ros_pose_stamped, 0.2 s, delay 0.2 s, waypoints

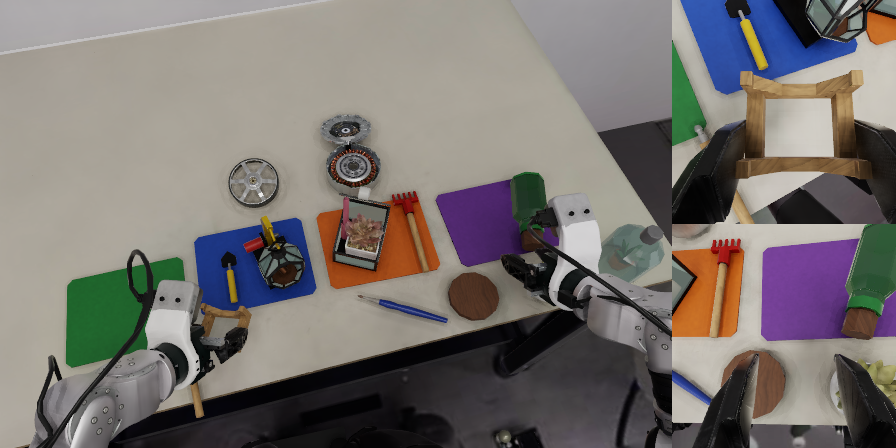R 294 -255 102, 73 9 -68, 1 -99 -11, 51. L 279 173 83, 49 -41 -77, -35 -90 25, 64. Camera 68 60 712, 47 -10 -88, -20 -98 0
right_pose: {position: {x: 0.2943, y: -0.2549, z: 0.1017}, orientation: {x: -0.916, y: 0.015, z: -0.396, w: 0.054}}
right_gripper: {position: 0.0514}
left_pose: {position: {x: 0.2793, y: 0.1731, z: 0.0825}, orientation: {x: 0.932, y: -0.135, z: 0.287, w: 0.178}}
left_gripper: {position: 0.0636}

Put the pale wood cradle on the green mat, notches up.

right_pose: {position: {x: 0.3055, y: -0.2797, z: 0.0977}, orientation: {x: -0.944, y: 0.057, z: -0.325, w: 0.029}}
right_gripper: {position: 0.0501}
left_pose: {position: {x: 0.2915, y: 0.2318, z: 0.0825}, orientation: {x: 0.941, y: -0.090, z: 0.298, w: 0.132}}
left_gripper: {position: 0.0226}
